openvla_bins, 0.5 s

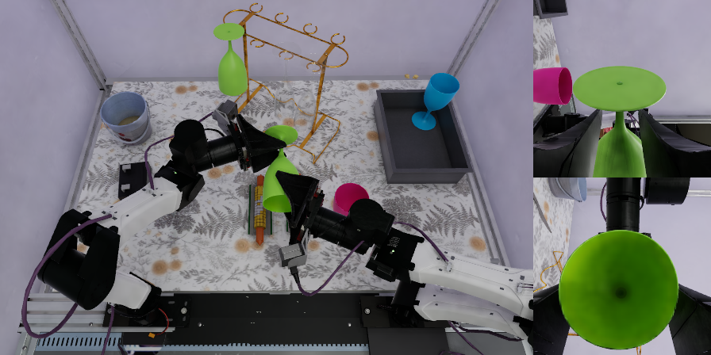R 27 23 753, -91 -34 23, -3 -51 -86, 78. L 27 -63 802, 94 -30 16, -1 -49 -87, 36. Camera 945, -1 -50 -86

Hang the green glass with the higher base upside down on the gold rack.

128 128 128 128 128 128 169 128 128 128 128 128 128 0
